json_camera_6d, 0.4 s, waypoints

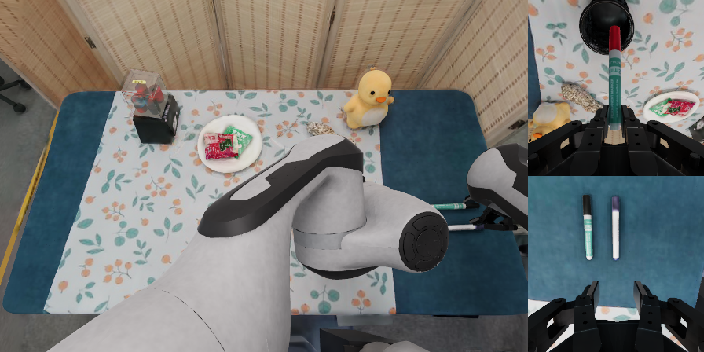R 485 78 695, 1 40 92, 3 92 -40, 40. L 153 30 660, -8 -13 99, -98 19 -6, 14. Camera 861, -1 -40 -92
{"right": {"position": [0.485, 0.078, 0.695], "rotation": [0.999, -0.034, 0.000, 0.031, 0.915, -0.402], "gripper": 0.040}, "left": {"position": [0.153, 0.030, 0.660], "rotation": [0.182, 0.972, 0.146, -0.980, 0.192, -0.058], "gripper": 0.014}}

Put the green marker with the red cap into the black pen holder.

{"right": {"position": [0.485, 0.078, 0.694], "rotation": [0.999, -0.034, 0.000, 0.031, 0.915, -0.402], "gripper": 0.040}, "left": {"position": [0.164, 0.021, 0.659], "rotation": [0.184, 0.963, 0.197, -0.977, 0.201, -0.073], "gripper": 0.000}}
